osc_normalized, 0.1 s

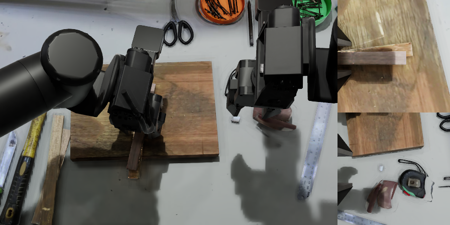R 394 -142 146, 1 0 -100, -17 -99 -1, 40. L 406 48 43, 0 1 -100, -27 -96 0, 38. Camera 165 12 796, 34 -3 -94, -8 -100 0

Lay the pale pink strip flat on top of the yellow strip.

[0.000, 0.000, 0.000, 0.000, 0.000, 0.000, 0.22, 0.005, 0.005, 0.078, 0.000, 0.000, 0.000, 0.28]
